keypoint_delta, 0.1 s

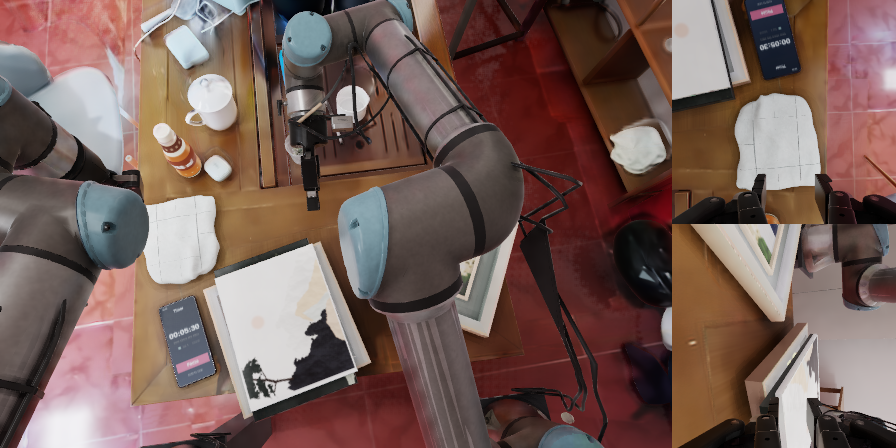R -45 750 278, 7 36 -93, -1 -93 -36, 26. L -350 619 229, 0 100 1, -99 0 -13, 43. Camera 851, 0 95 30, 100 0 0

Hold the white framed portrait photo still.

R645510540440486497434493505 L500500500495500499504500501
